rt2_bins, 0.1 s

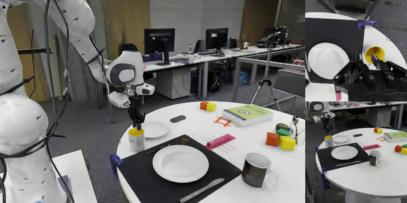R 406 149 149, -1 0 -100, -12 99 0, 34. Camera 126 -581 577, 42 83 -37, 89 -46 -4

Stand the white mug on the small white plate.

0 129 128 127 128 128 128 155
